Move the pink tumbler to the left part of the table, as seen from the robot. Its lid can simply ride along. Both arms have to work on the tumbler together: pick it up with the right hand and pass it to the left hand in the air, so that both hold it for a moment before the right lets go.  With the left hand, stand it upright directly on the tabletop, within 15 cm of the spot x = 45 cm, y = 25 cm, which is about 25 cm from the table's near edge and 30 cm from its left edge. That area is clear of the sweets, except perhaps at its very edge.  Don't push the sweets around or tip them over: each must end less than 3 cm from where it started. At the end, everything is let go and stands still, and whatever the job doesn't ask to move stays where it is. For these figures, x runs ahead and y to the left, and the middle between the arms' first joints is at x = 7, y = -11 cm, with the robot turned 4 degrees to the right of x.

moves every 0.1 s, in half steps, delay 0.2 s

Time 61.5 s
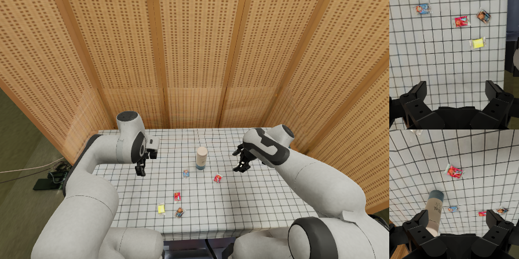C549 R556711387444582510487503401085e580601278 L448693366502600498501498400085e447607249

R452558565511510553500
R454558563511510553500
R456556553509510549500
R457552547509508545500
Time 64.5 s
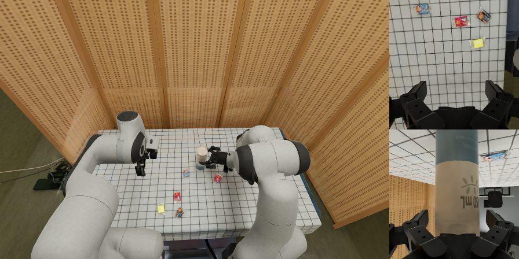C549 R517735411407526528471500404085e563616332 L448693366502600498501498400085e447607249

R486506505
R490504503500500500460
R494502502500500500460
R498502500500500500460
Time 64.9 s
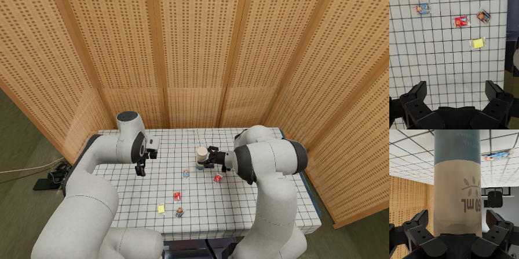C549 R514735412407525528471500404082e562617333 L448693366502600498501498400085e447607249

R500502502500500498460
R500500500500500498460
R500500500500500500460
R500500500500500500460
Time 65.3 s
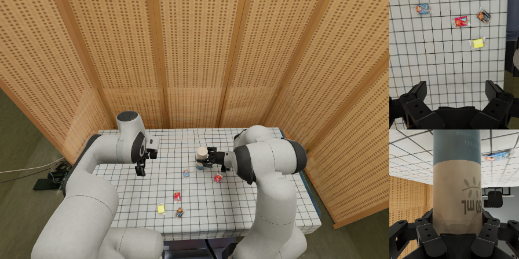C549 R514736412407526528471500404059e562617333 L448693366502600498501498400085e447607249

R500500500500500500460
R498484500 L501504508501498490500
R498468500 L503510518503496480500
R492442497 L504520532504496466500
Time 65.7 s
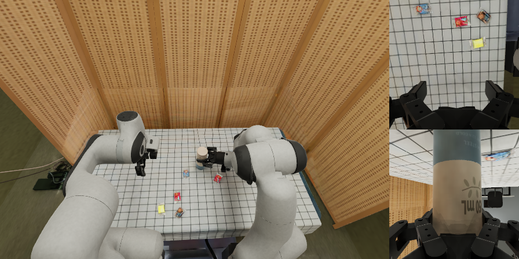C549 R514736412407526528471500404059e562616331 L449693367503600498501498400085e446607251

R490428493 L507526539505494458500
R475424486 L513528545505494450500
R465426482 L513526547507494448500
R447436477 L515528547507492448500
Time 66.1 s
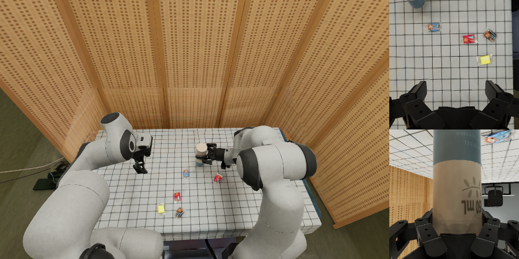C549 R512722411407525528471500404059e564610323 L450698374532595503506501400085e442605258

R441444478 L515530547507492448500
R433460476 L519530545508492446500
R430468473 L519530545508492446500
R426478471 L521532541507492448500
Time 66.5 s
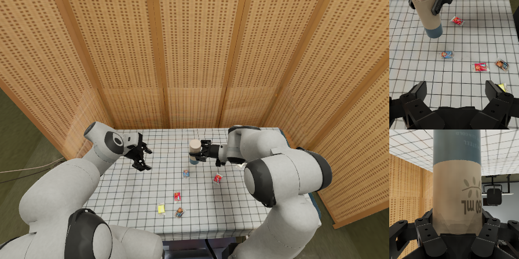C549 R500711407407526527472500404059e565605312 L453704383565576510513502401085e436602273

R424480473 L523534542507492448500
R429488475 L526532534507494452500
R435490478 L524532528509494456500
R453494485 L519522519506494466500
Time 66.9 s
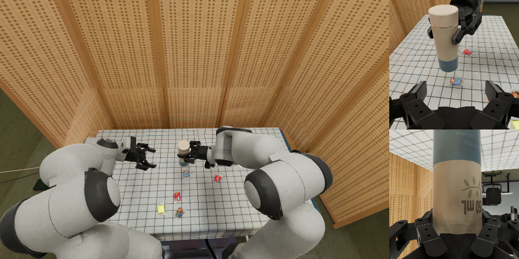C549 R484708400407526527472500404059e563604308 L458711389587547517519501402085e437601294

R463494488 L515518513506494474500
R478496495 L509508509503498484500
R484496497 L506504504503498488500
R492496501 L500502504
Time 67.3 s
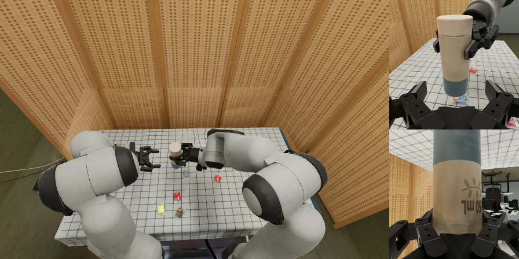C549 R476707397407526527472500404059e561604307 L462714392593528522523500403085e441604311

R496496502
hold
hold
hold
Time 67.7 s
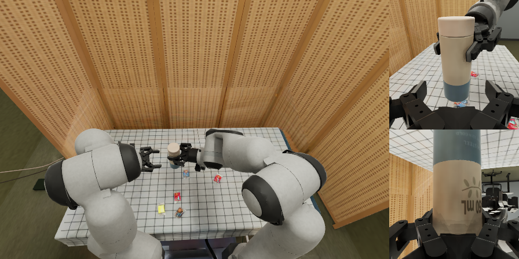C549 R475707397407526528471500404059e561604306 L462715392594526522523500403085e442605314

L528508506
L555514512
L561518512
L547516511
L531510510
L534512508
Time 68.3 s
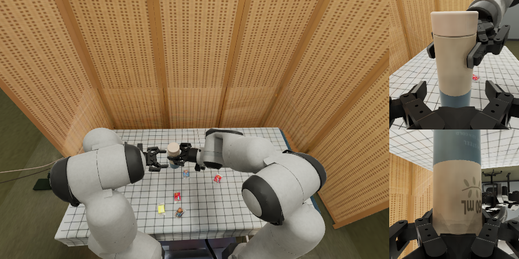C549 R475707397407526528471500404059e561604306 L472717394594526522523500403085e445606315

L532512508
L522510505
L514504505
L514504503
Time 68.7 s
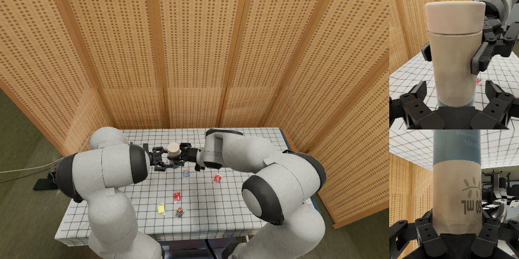C549 R475707397407526528471500404059e561604306 L478719396594526522523500403085e447606316

L516506503
L516508503
L514506505
L510504503500500500460
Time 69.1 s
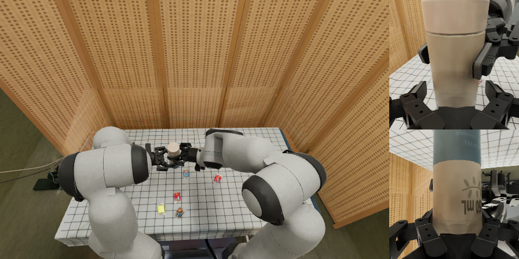C549 R475707397407526528471500404059e561604306 L481720396594526522523500403085e448606317

L506502502500500500460
L502504502500500500460
L502502502500500502460
L502502502500500502460
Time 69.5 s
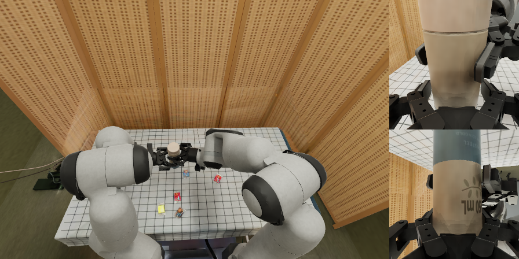C549 R475707397407526528471500404059e561604306 L483720397594526522523500403062e448606317

L500502500500500500460
L500502500500500500460
L500500500500500500460
hold
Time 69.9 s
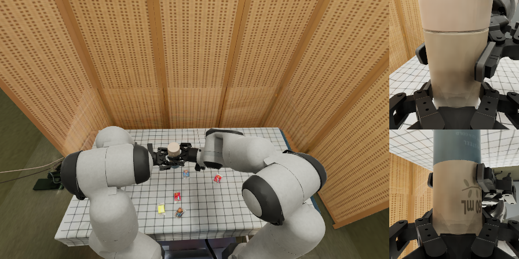C549 R475707397408526528471500404059e561604306 L483720397594526522523500403060e448606317

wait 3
R500500498500500500525
R500500498500500500525
R500500498500500500525
R506504500498500498519
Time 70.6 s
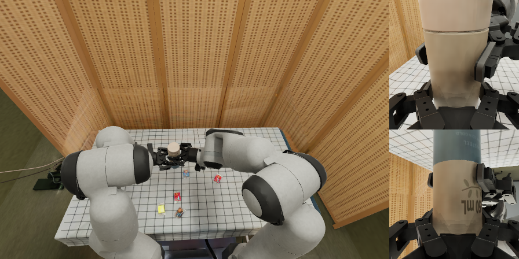C549 R475706397407525528472500404065e561604306 L483721397594526522523500403060e448606317

R518502499498500498511 L486498495
R526494496 L473498490
R541478489 L443500478
R549468483 L426500471
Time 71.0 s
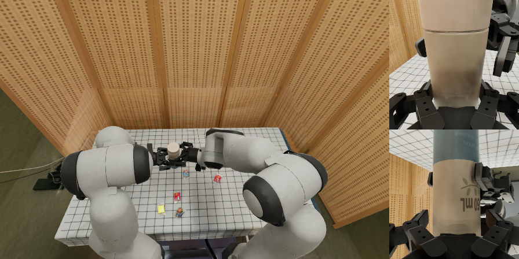C549 R477706397407526528471500404084e563603304 L480721396594526522523500403060e447606317

R547458485 L404502464
R541456487 L396506459
R527462490 L394510459
R520470493 L394514461
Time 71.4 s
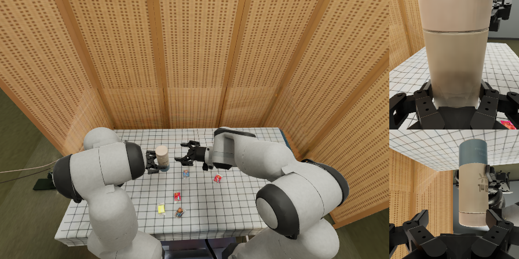C549 R486698394407525527472500404084e568601296 L462721390594526523524500403060e442607319

R510482497 L398520463
R508490499 L398526461
R504498498 L402538462
R504502500 L404546464
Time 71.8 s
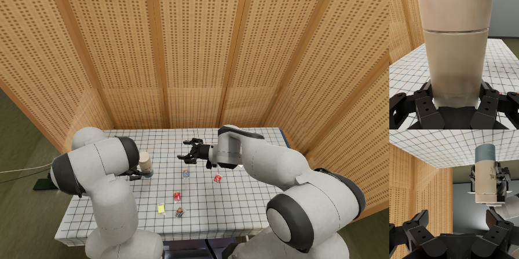C549 R488693393407526527472500404084e572600291 L440726382594526523524500403060e436613327

L424556473
L441560480
L469556490
L478552493
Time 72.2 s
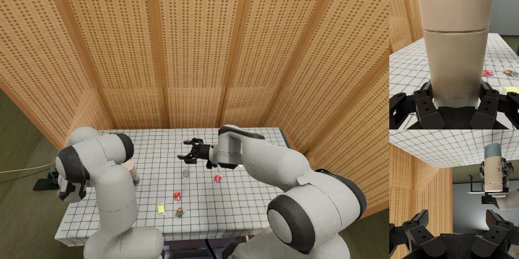C549 R489693393407526527472500404084e572600291 L423737375594526523524500403060e428623338

L488538497
L492530497
L498520500
L500516502
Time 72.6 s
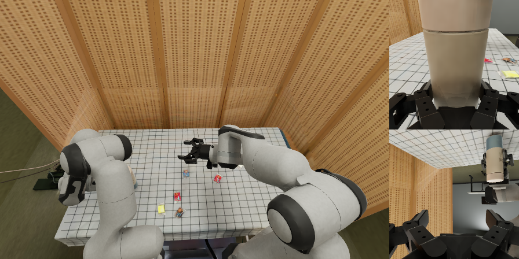C549 R489693393407526527472500404084e572600291 L420746374594526522523500403060e424631344

L500510502
L498506500
hold
hold
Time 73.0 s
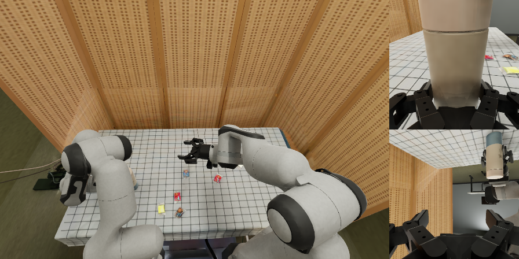C549 R489693393407526527472500404084e572600291 L420749374594526522523500403060e423633346

hold
hold
hold
hold
hold
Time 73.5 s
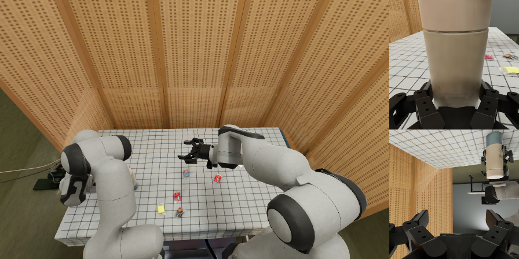C549 R489693393407526527472500404084e572600291 L420749374594526522523500403060e423633346

hold
L500500500500500500525
L500500500500500500525
L498498500500500500525
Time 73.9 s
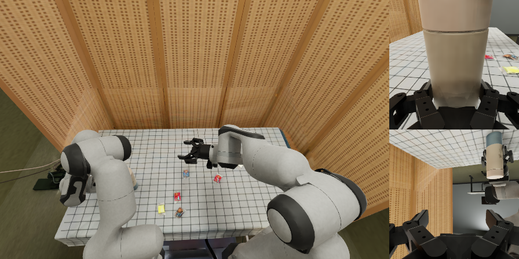C549 R489693393407526527472500404084e572600291 L420749374594526522523500403060e423633345

L496500500500500500518
L476492494498500500509
L459484489
L437460484
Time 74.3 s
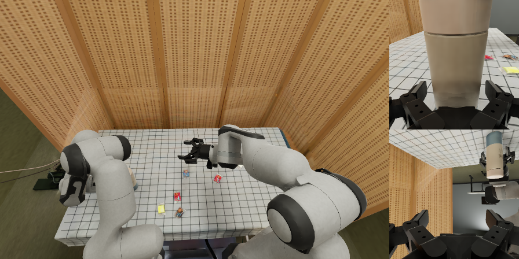C549 R489693393407526527472500404084e572600291 L419748374594525522523500403085e421633345

L431444483
L441426486
L452420491
L478452495
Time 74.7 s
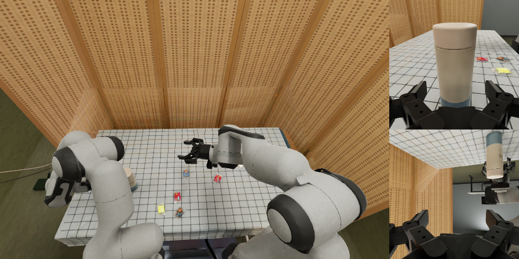C549 R489693393407526527472500404084e572600291 L405737371594525522523500403085e418631341

L496488500
L508512501
L506508502
hold
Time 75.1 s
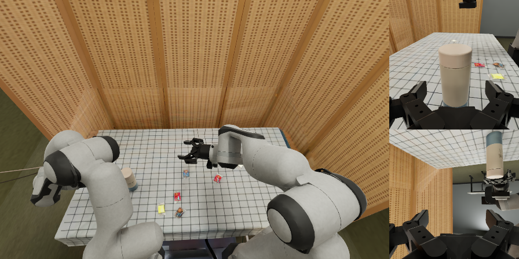C549 R489693393407526527472500404084e572600291 L403731370594525521522499403085e417627337

hold
hold
hold
hold
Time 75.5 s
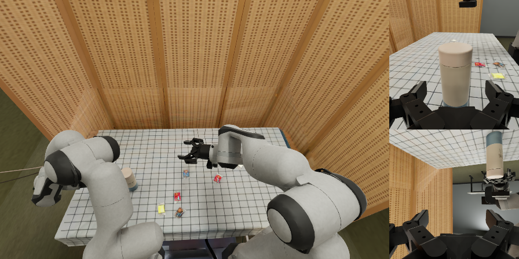C549 R489693393407526527472500404084e572600291 L403731370594525522523499403085e417627337

hold
hold
hold
hold
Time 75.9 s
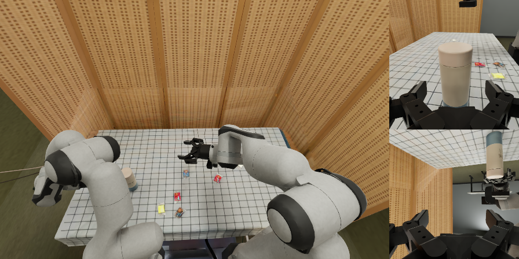C549 R489693393407526527472500404084e572600291 L403731370594526522523499403085e417627337

hold
hold
hold
hold
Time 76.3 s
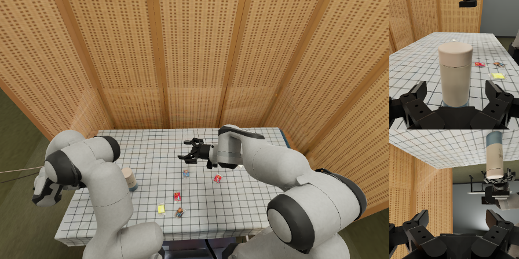C549 R489693393407526527472500404084e572600291 L403731370594526522523499403085e417627337

hold
hold
hold
hold
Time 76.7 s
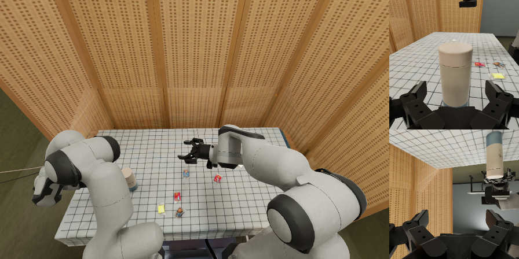C549 R489693393407526527472500404084e572600291 L403731370594525522523499403085e417627337

done
